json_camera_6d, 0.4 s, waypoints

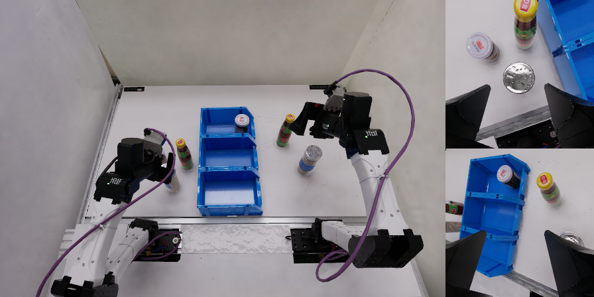R 264 -73 807, -39 -35 85, 90 4 43, 89. L -211 62 841, 26 -25 93, 94 28 -18, 84. Camera 950, -3 -51 -86
{"right": {"position": [0.264, -0.073, 0.807], "rotation": [0.188, -0.936, -0.297, 0.901, 0.044, 0.432], "gripper": 0.089}, "left": {"position": [-0.211, 0.062, 0.841], "rotation": [0.217, -0.925, -0.312, 0.941, 0.283, -0.184], "gripper": 0.084}}

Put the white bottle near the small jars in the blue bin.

{"right": {"position": [0.269, -0.085, 0.811], "rotation": [0.147, -0.903, -0.405, 0.924, -0.021, 0.382], "gripper": 0.089}, "left": {"position": [-0.207, 0.072, 0.877], "rotation": [0.208, -0.940, -0.270, 0.946, 0.263, -0.189], "gripper": 0.086}}
